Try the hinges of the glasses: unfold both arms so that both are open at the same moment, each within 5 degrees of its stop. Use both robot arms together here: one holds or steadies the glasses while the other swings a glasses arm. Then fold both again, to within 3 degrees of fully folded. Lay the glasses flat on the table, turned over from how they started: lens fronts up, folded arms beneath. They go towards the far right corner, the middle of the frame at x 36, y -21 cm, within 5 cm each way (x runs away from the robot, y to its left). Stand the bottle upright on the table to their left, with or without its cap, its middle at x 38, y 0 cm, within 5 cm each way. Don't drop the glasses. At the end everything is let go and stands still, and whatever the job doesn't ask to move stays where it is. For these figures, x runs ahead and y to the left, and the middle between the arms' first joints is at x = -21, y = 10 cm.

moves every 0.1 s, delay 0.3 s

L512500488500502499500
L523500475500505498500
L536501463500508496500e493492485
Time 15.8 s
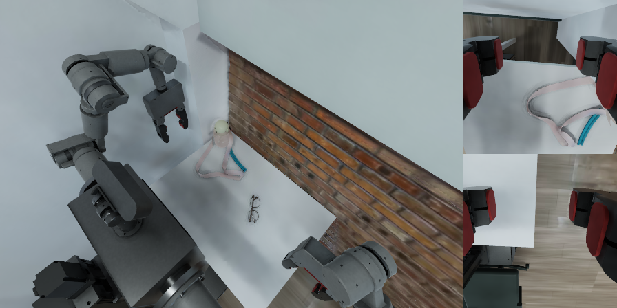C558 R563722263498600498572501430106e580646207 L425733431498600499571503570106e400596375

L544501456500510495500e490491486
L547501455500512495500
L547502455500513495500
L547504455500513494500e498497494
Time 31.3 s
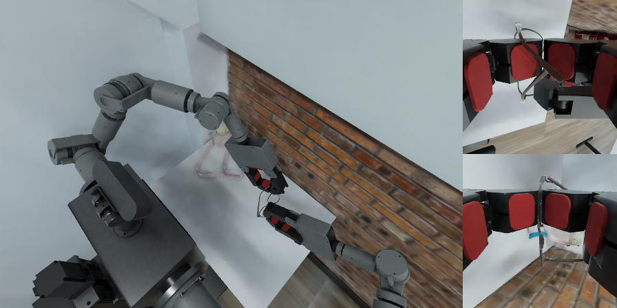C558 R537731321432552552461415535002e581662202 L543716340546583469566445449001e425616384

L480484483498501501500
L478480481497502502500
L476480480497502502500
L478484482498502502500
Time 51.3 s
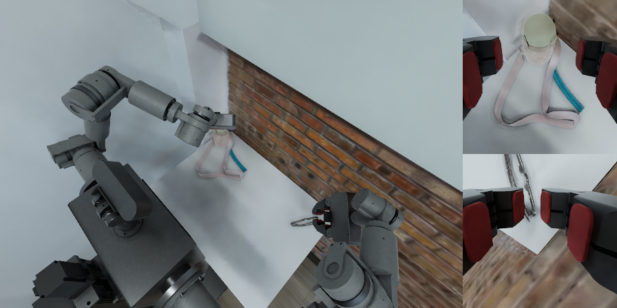C558 R600755324493596527502473596026e565624245 L485710420505583555600500491106e415603373

R499521504499500500494
R499518504500500500507
R499513503500500500485
R500509503500500500468
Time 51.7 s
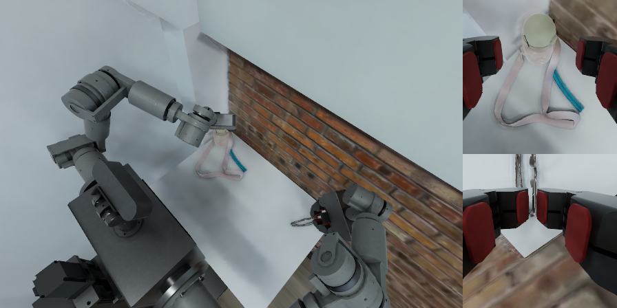C558 R600762326495597523482476595021e565629250 L485710420505583555600500491106e415603373

R500506502
hold
hold
hold
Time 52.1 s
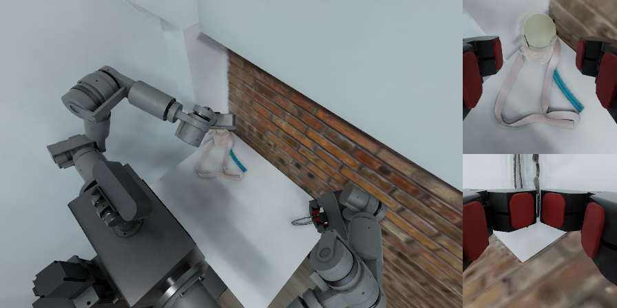C558 R600767327495597523482476595002e566631252 L485710420505583555600500491106e415603373

hold
R500499500
hold
hold
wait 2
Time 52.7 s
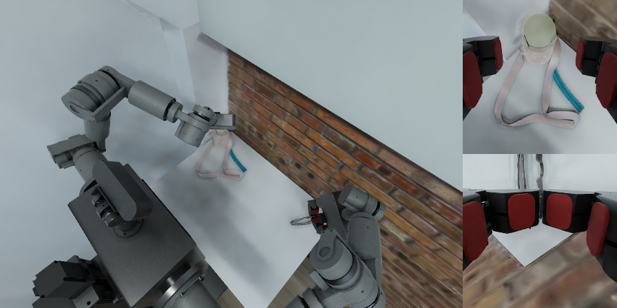C558 R600768326495597522482477596002e566633252 L485710420505583555600500491106e415603373

R499497503506497506499
R500495507512494512499
R501495508519495514499
R499495510524496515499
R500496511526500512499
R501499510526503508499
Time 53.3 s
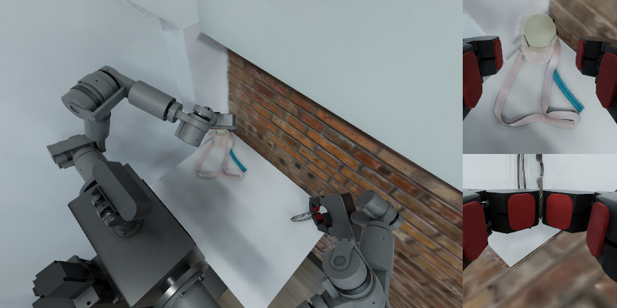C558 R600765331483592535479462590002e572639246 L485710420505583555600500491106e415603373

R500497512525507503499
R501499511524511499499
R504499509518512496499
R504501507512512496499
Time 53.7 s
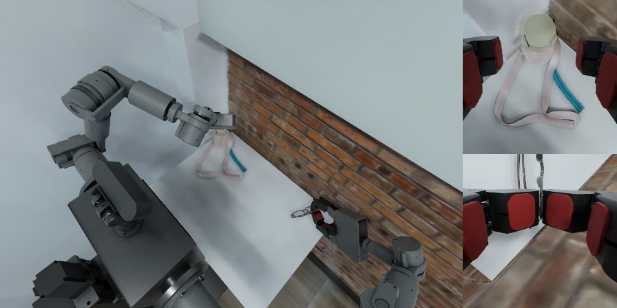C558 R599764335471570566486429569002e581654227 L485710420505583555600500491106e415603373

R503501503506507498499
R503500500
R502500500
hold
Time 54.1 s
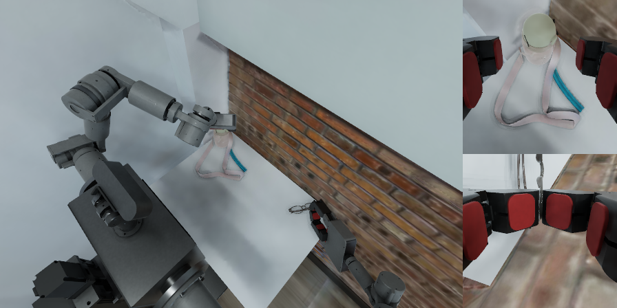C558 R599765338485553584492415552002e582660206 L485710420505583555600500491106e415603373

hold
hold
R500501500
R500502500
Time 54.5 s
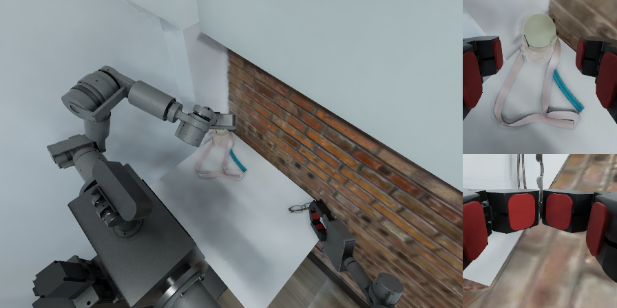C558 R599765338486552584492415551002e582661205 L485710420505583555600500491106e415603373

R500502500
R500502500
R499503500
R500503500
R500502500
R500502500
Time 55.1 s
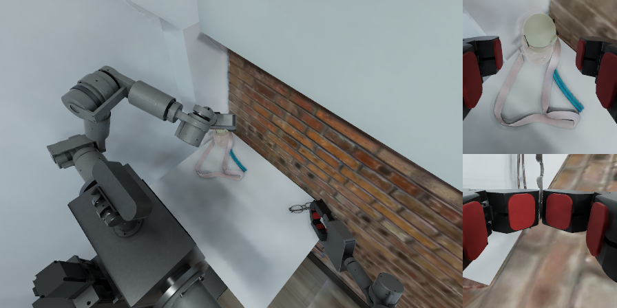C558 R600765338486552584492415551002e582661205 L485710420505583555600500491106e415603373

R500502500
R500503500
R500503500
R500503500
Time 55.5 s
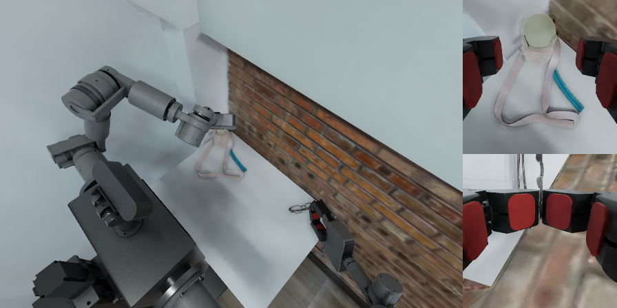C558 R600766338486552584492415551002e582662205 L485710420505583555600500491106e415603373

R500502500
R500502500
R500503500
R500503500
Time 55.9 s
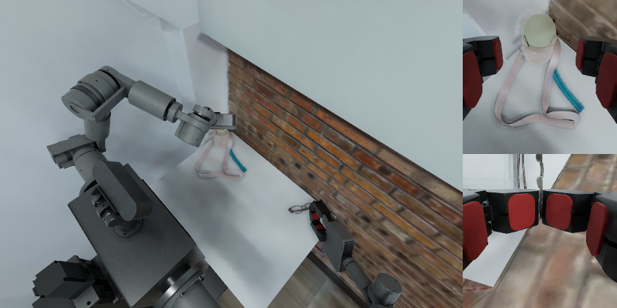C558 R600767338486552584492415551002e582662205 L485710420505583555600500491106e415603373

R500503500
R500502500
R500502500
R500503500
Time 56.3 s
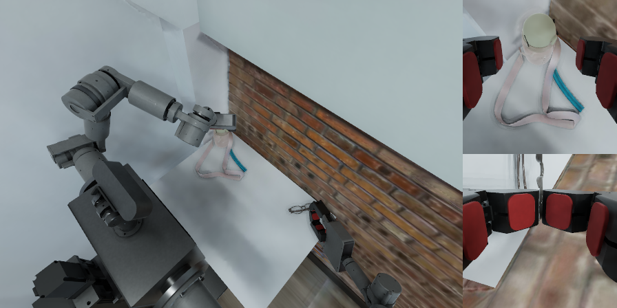C558 R600768338486552584492415551002e582663205 L485710420505583555600500491106e415603373

R500503500
R500503500
hold
R500500500
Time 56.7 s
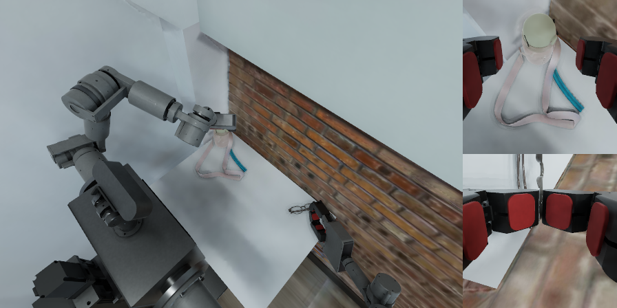C558 R600769338486552584492415551002e582664206 L485710420505583555600500491106e415603373

hold
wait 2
R501499497500500500517
R501497495500500500517
R501497493500500500516
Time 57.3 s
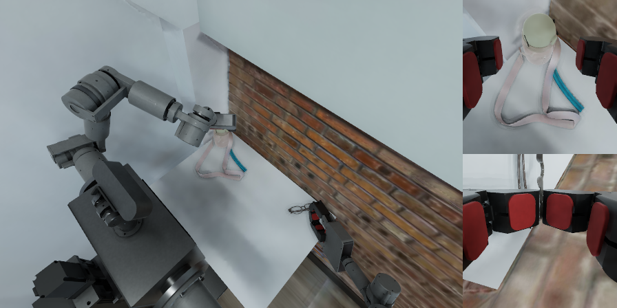C558 R600769338486552584492414551002e582664206 L485710420505583555600500491106e415603373

R502500490
R504503482
R503500485
R503500486
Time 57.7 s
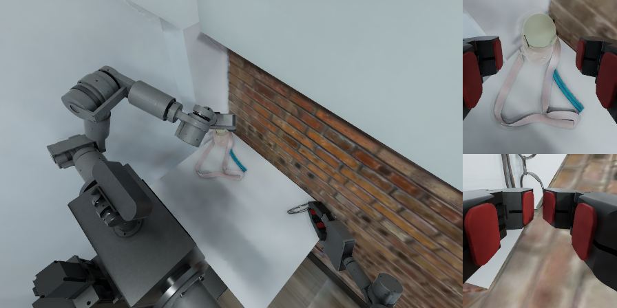C558 R600766339486550585493414550023e582663205 L485710420505583555600500491106e415603373

R502500485
R503500482500500500506
R504500480500500500512
R503496480500500500515
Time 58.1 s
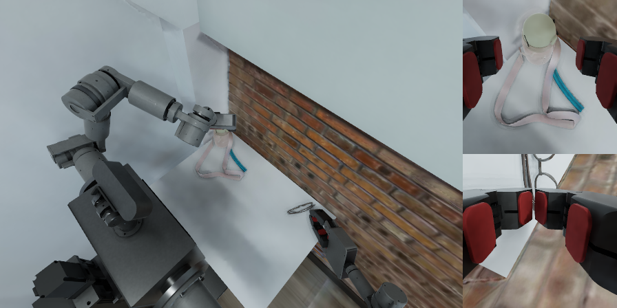C558 R601768332486552585493414551009e581663201 L485710420505583555600500491106e415603373

R503492480500500500508
R504482481500501500509
R503472482500500501506
R504466485500500500540
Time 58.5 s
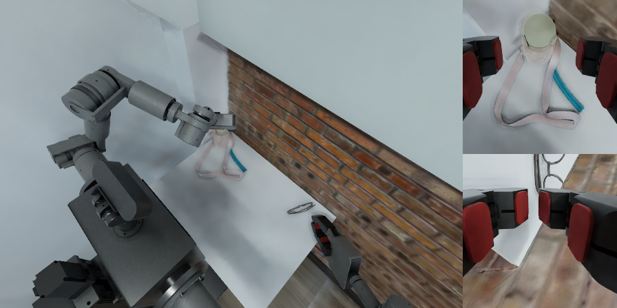C558 R602767323486552584492414551022e580662195 L485710420505583555600500491106e415603373

R503465487500500500540
R502470491500500500540
R502476495500500500540
R501488497500500500523
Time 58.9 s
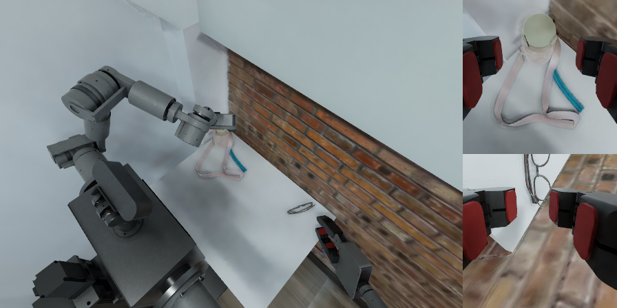C558 R603755316486552584492414551059e577655188 L485710420505583555600500491106e415603373

R500497499500500500508
hold
hold
hold
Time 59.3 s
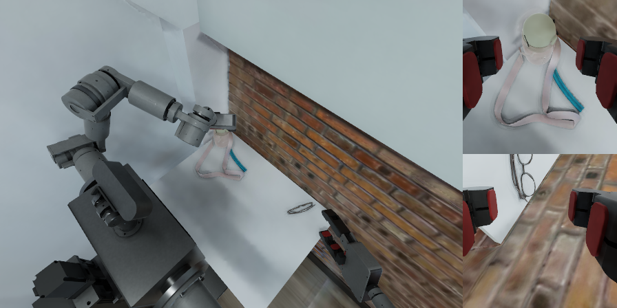C558 R604746315486551585492414551106e575650185 L485710420505583555600500491106e415603373

hold
R498499506495496499460
R497499513490492498460
R494500520485489497476
R492502524481488496479
R492504525480489495516
R492506526480490494500
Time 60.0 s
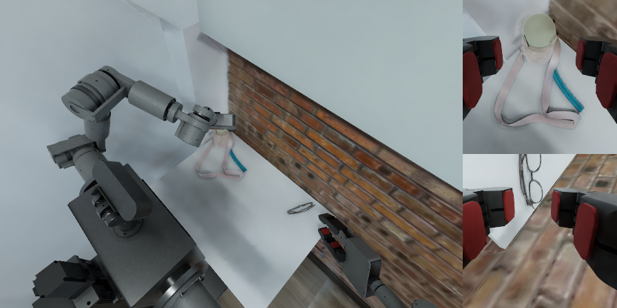C558 R603748317480561577487421560043e577646195 L485710420505583555600500491106e415603373

R491509525480493493506
R491509525480496492511
R490512525481498491500
R491514525482499491505
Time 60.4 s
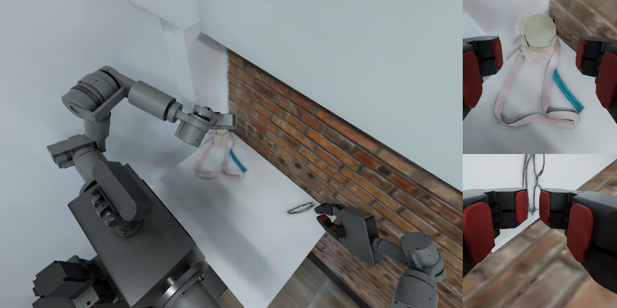C558 R601749328477581553473442577034e576637226 L485710420505583555600500491106e415603373

R492514521486501492509
R491515516490502493500
R495517511495501496500
R497522506498500499514
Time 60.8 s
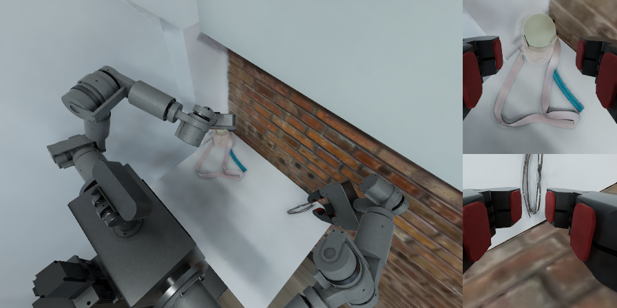C558 R598754339487595529466468588041e566638256 L485710420505583555600500491106e415603373

R498522504500500500492
R497520504500499500494
R499513504500500500481e500512504
R499509503500500500479
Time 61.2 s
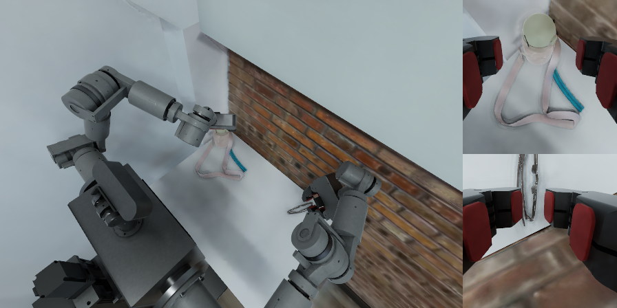C558 R596762342492597522466476591029e560644267 L485710420505583555600500491106e415603373

R500505501
R500502500
hold
hold
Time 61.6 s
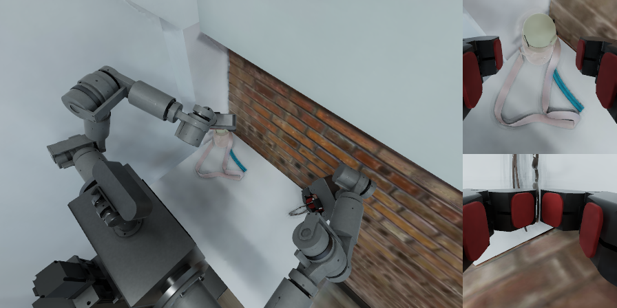C558 R596768343492597521466477591002e561647267 L485710420505583555600500491106e415603373

R500499500
R500498500
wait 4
R501497498505499506499
R502493496509497511499
R503492494516498514499
R504495490520500515499
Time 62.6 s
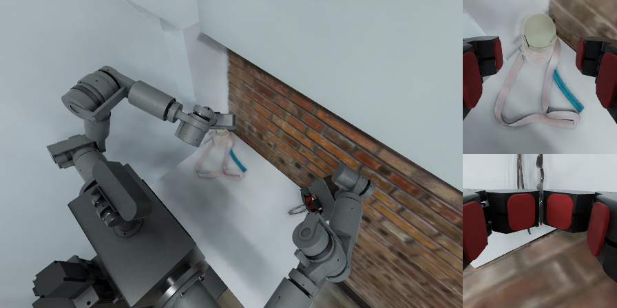C558 R595767344490597523465475590001e562649266 L485710420505583555600500491106e415603373

R506495491523504512499
R507497491524506509499
R508497492525510506499
R507501491524513503499
